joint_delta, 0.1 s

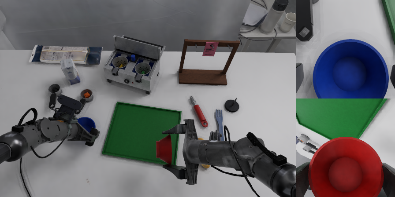R joints 36 82 -34 76 37 39, 251 -74 127, 29 70 -65, -91 -1 -42, 83. L joints -10 96 -45 -33 14 42, 357 203 40, 46 -20 -86, -40 -92 0, 104. Camera 39 -18 722, 54 0 -84, 0 -100 0

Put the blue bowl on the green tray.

R500500500500500500488 L493506499503500496501
